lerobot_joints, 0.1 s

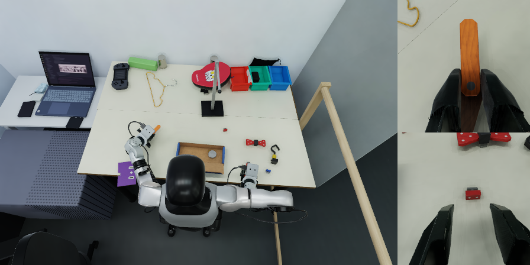R joints 9 -94 71 -32 67 -44 -42, 195 -274 51, 83 -15 -54, -17 -98 0, 36. L joints -26 17 27 17 39 10 -67, 384 224 48, 74 -36 -57, -59 -74 -31, 18. Camera -186 -34 1072, 49 1 -87, 3 -100 1
{"right_j1.pos": 8.7, "right_j2.pos": -93.6, "right_j3.pos": 70.8, "right_j4.pos": -31.9, "right_j5.pos": 67.3, "right_j6.pos": -44.4, "right_j7.pos": -41.5, "right_grip.pos": 44, "left_j1.pos": -26.5, "left_j2.pos": 17.2, "left_j3.pos": 27.3, "left_j4.pos": 16.5, "left_j5.pos": 39.3, "left_j6.pos": 10.1, "left_j7.pos": -67.3, "left_grip.pos": 22}

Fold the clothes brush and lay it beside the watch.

{"right_j1.pos": 8.7, "right_j2.pos": -93.6, "right_j3.pos": 70.8, "right_j4.pos": -31.9, "right_j5.pos": 67.3, "right_j6.pos": -44.4, "right_j7.pos": -41.5, "right_grip.pos": 44, "left_j1.pos": -22.0, "left_j2.pos": 12.6, "left_j3.pos": 33.6, "left_j4.pos": 8.3, "left_j5.pos": 34.4, "left_j6.pos": 17.3, "left_j7.pos": -70.7, "left_grip.pos": 5}
